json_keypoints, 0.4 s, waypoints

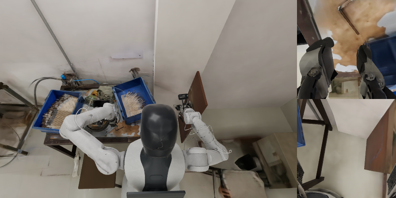R 459 -249 290, 79 10 -60, 12 -99 0, 120. L 365 309 116, -3 -6 -100, 100 -7 -3, 28. Camera -163 40 1395, 52 -2 -85, -3 -100 1
{"right": {"points": [363.3, -261.1, 362.3, 449.8, -179.9, 290.1, 467.3, -319.0, 290.5]}, "left": {"points": [369.2, 316.2, 235.8, 389.3, 306.8, 115.4, 341.2, 310.3, 116.7]}}

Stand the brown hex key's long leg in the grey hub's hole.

{"left": {"points": [368.7, 286.2, 169.0, 384.6, 305.6, 49.2, 340.0, 287.7, 50.0]}}
